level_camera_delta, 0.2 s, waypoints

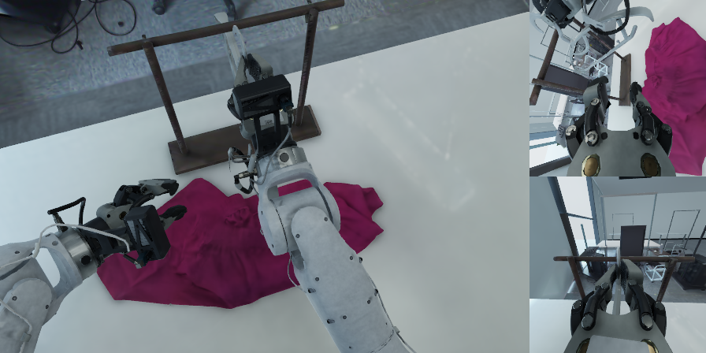R -27 530 410, -31 -26 92, 95 1 32, 6. L -144 651 241, 72 32 62, 28 69 -67, 36. Camera 918, 0 92 39, 100 0 0

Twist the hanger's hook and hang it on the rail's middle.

R498500504500500500494 L501501500499500501501
